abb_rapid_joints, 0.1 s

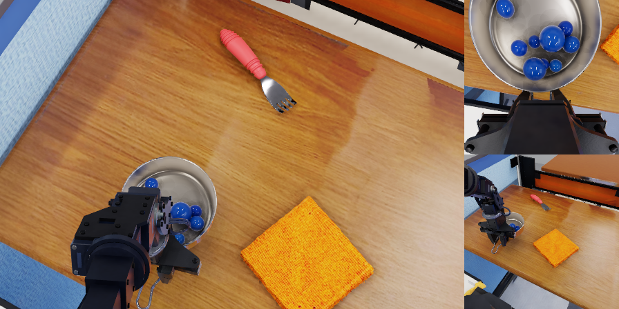R joints 24 -6 45 0 50 8, 197 89 57, -1 0 -100, 23 -97 0, 23. Camera 58 -77 779, 37 20 -91, 47 -88 0
MoveAbsJ [24.1,-5.9,45.5,-0.4,49.7,8.4], vmax, fine, tool0;
g_MoveTo 23.4;

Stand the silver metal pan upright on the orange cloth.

MoveAbsJ [16.3,-5.1,44.9,-0.2,49.5,-7.6], vmax, fine, tool0;
g_MoveTo 0.0;
